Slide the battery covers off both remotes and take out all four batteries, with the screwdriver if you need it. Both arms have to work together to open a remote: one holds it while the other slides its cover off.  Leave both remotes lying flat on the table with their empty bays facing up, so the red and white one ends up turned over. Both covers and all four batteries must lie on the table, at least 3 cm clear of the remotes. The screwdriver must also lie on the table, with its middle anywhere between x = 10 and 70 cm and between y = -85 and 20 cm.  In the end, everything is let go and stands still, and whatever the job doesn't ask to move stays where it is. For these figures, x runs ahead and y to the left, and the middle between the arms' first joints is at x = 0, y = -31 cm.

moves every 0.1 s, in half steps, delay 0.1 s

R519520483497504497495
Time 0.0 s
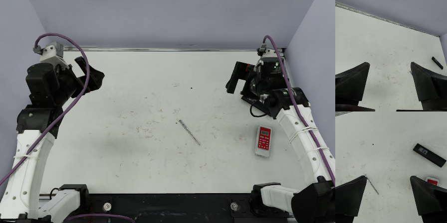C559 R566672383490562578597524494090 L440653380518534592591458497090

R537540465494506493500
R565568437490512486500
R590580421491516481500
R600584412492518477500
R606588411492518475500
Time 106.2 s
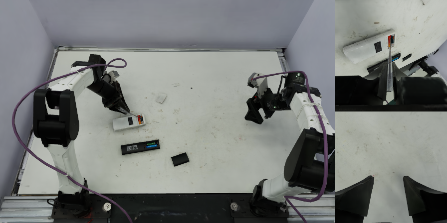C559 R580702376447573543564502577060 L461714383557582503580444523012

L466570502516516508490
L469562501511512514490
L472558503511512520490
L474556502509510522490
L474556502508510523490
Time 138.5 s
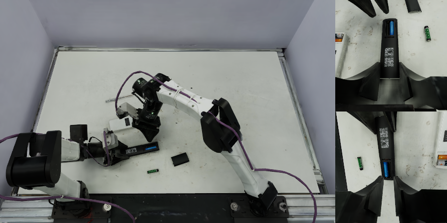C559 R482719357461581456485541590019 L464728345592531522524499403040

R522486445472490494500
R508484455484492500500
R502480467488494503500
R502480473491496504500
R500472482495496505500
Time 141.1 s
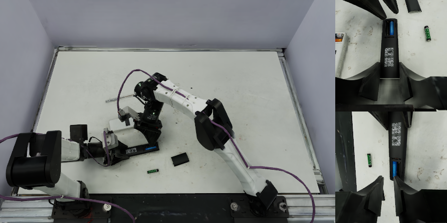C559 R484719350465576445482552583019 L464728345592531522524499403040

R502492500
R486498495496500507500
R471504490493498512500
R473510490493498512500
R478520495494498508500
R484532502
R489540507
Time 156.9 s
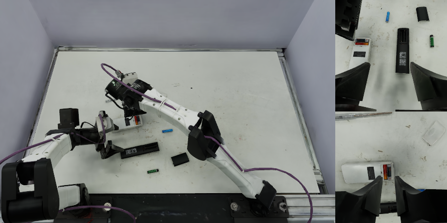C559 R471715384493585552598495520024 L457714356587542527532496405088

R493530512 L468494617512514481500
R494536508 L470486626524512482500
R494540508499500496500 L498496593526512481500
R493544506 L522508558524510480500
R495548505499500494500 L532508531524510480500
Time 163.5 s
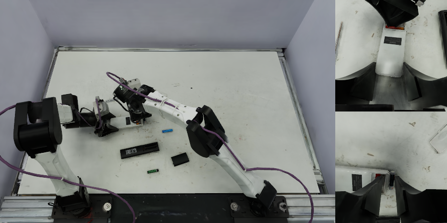C559 R474728386492588547595493530024 L450728378588538528530500405056

R500520484491496498500 L522500489501508487490
R500520484491496498500 L522502489501508487490
R501518485494498499500 L522502489501508487490
R501520485493498498500 L522502489501508487490
R501520485493498498500 L522500489501508487490
R501520485493496498500 L522502489501508487490
R501520485493496498500 L522502489501508487490
R501520485493496498500 L522502489501508487490
R501520485493498498500 L522502489501508487490
R501520485493498498500 L522500489501508487490
R501518485494498499500 L522502489501508487490
R501518485494498499500 L522502489501508487490
R501520485493498498500 L522502489501508487490
R501520485493498498500 L522502489501508487490
R501518485493498498500 L522502489501508487490
R501518485493498498500 L522502489501508487490
R501518485493498498500 L522502489501508487490
R501518485493496498500 L522502489501508487490
R499490480494500501500 L522500489501508487490
R496462474495502503500 L522502489501508487490
R494416466498506507500 L522502489501508487490
R490370459500508508500 L522502489501508487490
R486354466505510511500 L522502489501508487490
R485354481511512514500 L522502489501508487490
R503426495508512508500 L522502489501508487490
R517492504504512501500 L522502489501508487490
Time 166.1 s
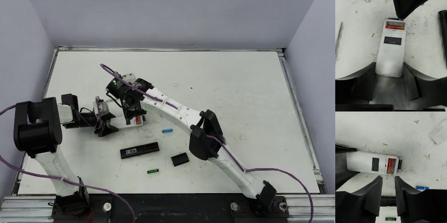C559 R469712380487588546596499529024 L450728378588538528530500405056

R519516510504510499500 L522502489501508487490
R507504519509508504500 L522502489501508487490
R492468527515508513500 L522502489501508487490
R487450530518506514500 L522502489501508487490
R490444527516506515500 L522500489501508487490
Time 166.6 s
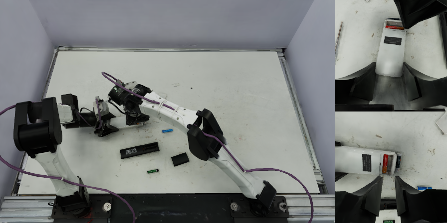C559 R473723377493591541596494529024 L450728378588538528530500405056

R493440524515506513500 L522502489501508487490
R495440524515506511500 L522502489501508487490
R497440521513506511500 L522502489501508487490
R497440521513506511500 L522502489501508487490
R497440523513508511500 L522502489501508487490
R497440521513506511500 L522502489501508487490
R497440521513506511500 L522500489501508487490
R497440521515506511500 L522502489501508487490
R497440521513506511500 L522500489501508487490
R499440523513506511500 L522502489501508487490
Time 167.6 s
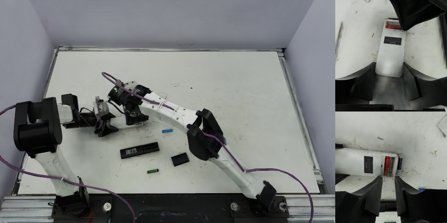C559 R472723378492590542596495529024 L450728378588538528530500405056

R499440521513506509500 L522502489501508487490
R499440521513506509500 L522502489501508487490
R499440521513506509500 L522502489501508487490
R499440521513506511500 L522502489501508487490
R499440521513506511500 L522500489501508487490
R499442521513506509500 L522502489501508487490
R501450520512506507500 L522502489501508487490
R500460518510506506500 L522502489501508487490
R500460518510506506500 L522500489501508487490
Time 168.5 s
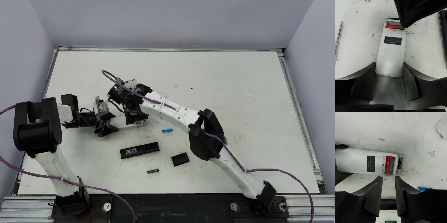C559 R471720378490590543596497529024 L450728378588538528530500405056

R500460518510506506500 L522502489501508487490
R503462520510506506500 L522500489501508487490
R502464518510506506500 L522502489501508487490
R504466518510506506500 L522502489501508487490
R504466518510506506500 L522502489501508487490
R504460516506508517500 L522500489501508487490
R506458515503510528500 L522502489501508487490
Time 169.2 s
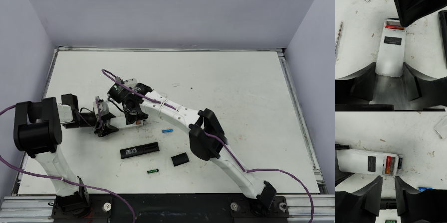C559 R471719379489589544596497528024 L450728378588538528530500405056

R507454513497512546500 L522502489501508487490
R499446515493514563500 L522502489501508487490
R488440517491514576500 L522502489501508487490
R475438516491512584500 L522502489501508487490
R465450517492510580500 L522502489501508487490
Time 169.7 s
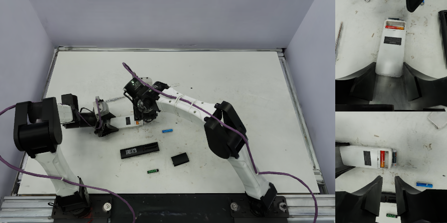C559 R477716378474588539596520520024 L450728378588538528530500405056

R460464514493506574500 L522502489501508487490
R457488517497504556500 L522500489501508487490
R459508518501502539500 L522500489501508487490
R463512519504500526500 L522502489501508487490
R470516520506500517500 L522502489501508487490
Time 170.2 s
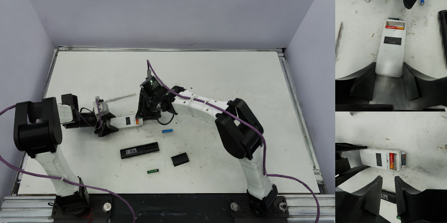C559 R475715379450579536586549512024 L450728378588538528530500405056

R481520515503500512500 L522502489501508487490
R490528511 L522502489501508487490
R495532505 L522502489501508487490
R499530504 L522502489501508487490
R499528504 L522500489501508487490
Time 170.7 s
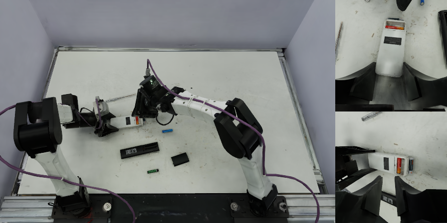C559 R471714380445575538583554514024 L450728378588538528530500405056

R501528504 L522502489501508487490
R501528504 L522502489501508487490
R501528504 L522502489501508487490
R501528504 L522502489501508487490
R501528504 L522502489501508487490
R501528504 L522502489501508487490
R503526503 L522500489501508487490
R503518503 L522500489501508487490
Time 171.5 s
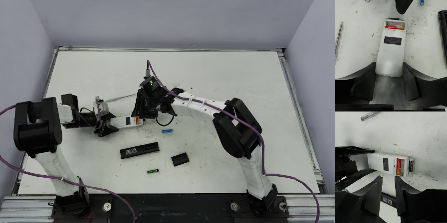C559 R471716380445575537583554514024 L450728378588538528530500405056

R501506504 L522502489501508487490
R497494505 L522502489501508487490
R497494505 L522502489501508487490
R499496502 L522500489501508487490
R499496502 L522502489501508487490
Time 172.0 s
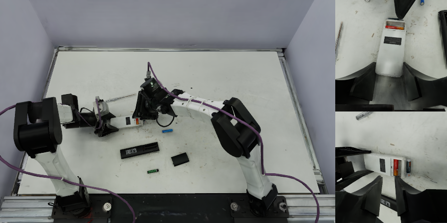C559 R472718381445575537583554513024 L450728378588538528530500405056

R499496502 L522502489501508487490
R499496502 L522500489501508487490
R499496502 L522502489501508487490
R500496502 L522502489501508487490
R500496502 L522502489501508487490
R500496502 L520502489501508487490
L522500489501508487490
R497500515506504501500 L522502489501508487490
R496506528512508499500 L522502489501508487490
R496512528512508497500 L522502489501508487490
R499522521507506496500 L522502489501508487490
R501524514505504495500 L522502489501508487490
R500522510503504495500 L522500489501508487490
R500520510503504495500 L520502489501508487490
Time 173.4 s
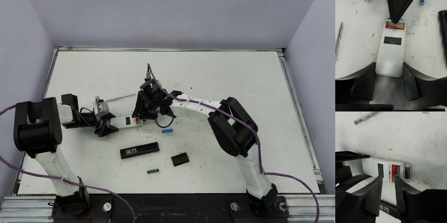C559 R471721383446574539583554513024 L450728378588538528530500405056

R500522510503504495500 L522502489501508487490
R500524508 L522502489501508487490
R500522508503502495500 L522502489501508487490
R500522508 L522502489501508487490
R501524506501502496500 L522502489501508487490
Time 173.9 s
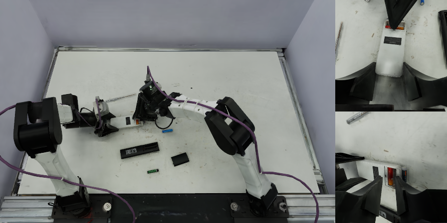C559 R471726383447576539584553512024 L450728378588538528530500405056

R498522507 L522502489501508487490
R497526503500500498500 L522502489501508487490
R496526501 L522500489501508487490
R496526499500498498500 L522502489501508487490
R498526499 L522502489501508487490
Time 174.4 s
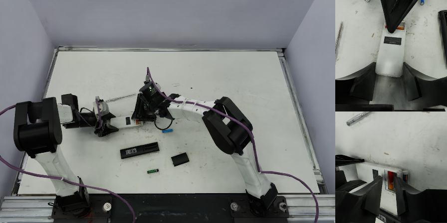C559 R469727384446574540583554512024 L450728378588538528530500405056

R501526496 L522502489501508487490
R501526496497498495500 L522500489501508487490
R501526496499498494500 L522502489501508487490
R501526496499498494500 L522502489501508487490
R501526496499498494500 L522502489501508487490
R501526496499498494500 L522502489501508487490
R501526496499498494500 L522502489501508487490
R532570470484500477476 L522500489501508487490
R563614444470504462476 L522502489501508487490
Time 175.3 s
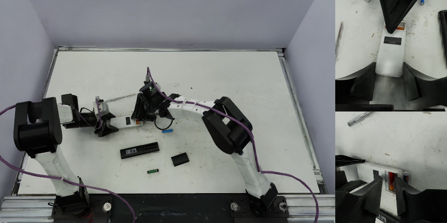C559 R470727384445574539583555512019 L450728378588538528530500405056

R555604448473502465482 L522502489501508487490
R500500500500500500504 L522502489501510487490
R500500500 L522502489501510487490
R503502503 L522502489501510487490
R501504498 L522500491504510489490
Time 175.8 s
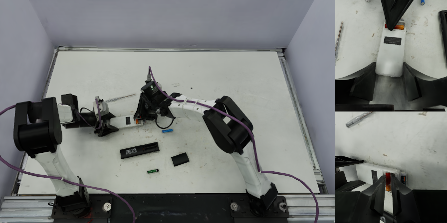C559 R470727385445574539582555511011 L450728378588538528531500405056

R490486500504502501500 L522500491504510489490
R479468505510504506500 L522500491504510489490
R475460506512504507500 L522500491504510489490
R476452512513504509500 L522500491504510489490
R478454509513504509500 L522500491504510489490
R479456507510502508500 L520500491504510489490
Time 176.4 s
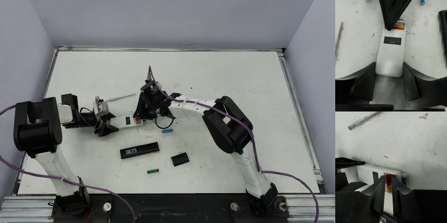C559 R470727386445573541582556511011 L450728378588538528531500405056

R479456505510502508500 L522500491504510489490
R479458505510502508500 L522500491504510489490
R479458505510502508500 L520500491504510489490
R479458505510500508500 L522500491504510489490
R480458503510500508500 L522500491504510489490
R480458503508500508500 L522500491504510489490
R480458503508500508500 L522500491504510489490
R480458503508500508500 L520500491504510489490
R480458503508500508500 L522500491504510489490
R480458503508500508500 L522500491504510489490
R480458503508500508500 L520500491504510489490
R480460503508500508500 L522500491504510489490
R482460502508500508500 L522500491504510489490
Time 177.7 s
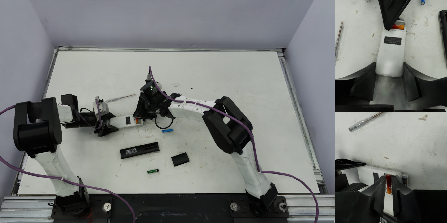C559 R470726386446573542582556511012 L450728378588538528531500405056

R482460504508500508500 L522500491504510489490
R482460504506498509500 L520500491504510489490
R484460504506498509500 L520500491504510489490
R482460504506498509500 L522500491504510489490
R484460504506498509500 L520500491504510489490
R484460504506498509500 L522500491504510489490
R482460504506498509500 L522500491504510489490
R482460504506498509500 L522500491504510489490
R484460504506498509500 L522500491504510489490
R482460504506498509500 L522500491504510489490
R482460504506498509510 L522500491504510489490
R482460504506498509510 L522500491504510489490
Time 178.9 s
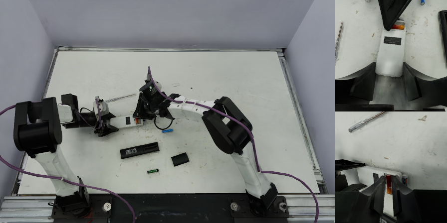C559 R469726386446572543583555511013 L450728378588538528531500405056

R484462504504498509508 L522500491504510489490
R491466504504498507500 L522500491504510489490
R493468504503498505500 L522500491504510489490
R497478503 L522500491504510489490
R514464489498498499500 L522500491504510489490
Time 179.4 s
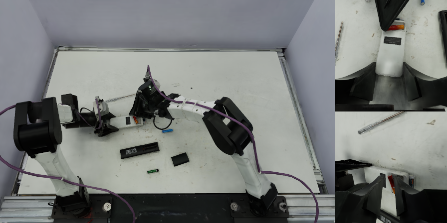C559 R467723387444569545581558512022 L450728378588538528531500405056

R527446477494498493500 L522500491504510489490
R541432464491500488500 L522500491502510489490
R550430453488500482500 L522500491502510489490
R543478463488500482500 L522500491504510489490
R531532476486500485500 L522500491504510489490
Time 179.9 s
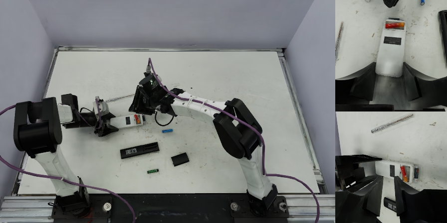C559 R469710384443568545580558513022 L450728378588538528531500405056

R524570490488500484500 L520500491504510489490
R523586494488500484500 L522500491504510489490
R523586494488500484500 L522500491504510489490
R523584492488500484500 L520500491504510489490
R525578492486500485500 L522500491504510489490
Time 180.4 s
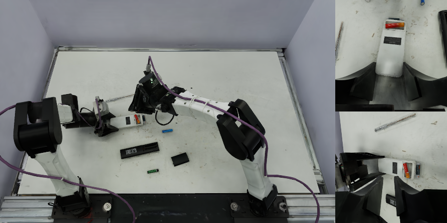C559 R469708383443568545580558514022 L450728378588538528531500405056

R525572492488500484500 L522500491504510489490
R525570492488500484500 L522500491504510489490
R525570492488500484500 L522500491504510489490
R525570492488500484500 L522500491504510489490
R525570492488500484500 L520500491504510489490
R525570492488500484500 L522500491504510489490
R524566490489500486500 L522500491504510489490
R520548491491500488500 L522500491504510489490
